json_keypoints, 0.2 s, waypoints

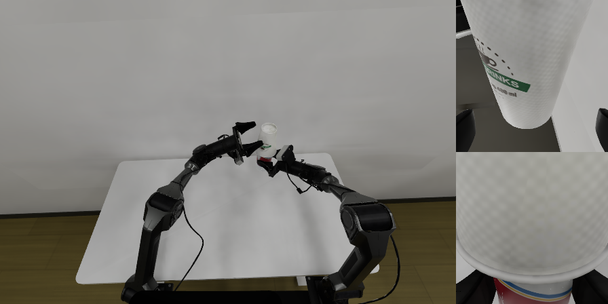R 460 -131 234, 60 76 -25, 78 -62 0, 57. L 464 -85 376, 13 -93 34, 99 12 -4, 98. Camera -62 19 923, 63 0 -78, -3 -100 -3
{"right": {"points": [387.5, -221.8, 264.3, 429.3, -106.7, 234.2, 489.9, -154.9, 233.9]}, "left": {"points": [448.7, 26.9, 335.0, 522.6, -77.8, 373.1, 405.6, -92.0, 378.4]}}

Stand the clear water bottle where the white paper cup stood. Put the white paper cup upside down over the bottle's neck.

{"right": {"points": [387.5, -221.9, 264.2, 431.0, -108.1, 234.1, 488.3, -153.6, 233.8]}, "left": {"points": [446.5, 56.7, 349.9, 526.4, -43.4, 389.4, 408.8, -62.3, 398.7]}}
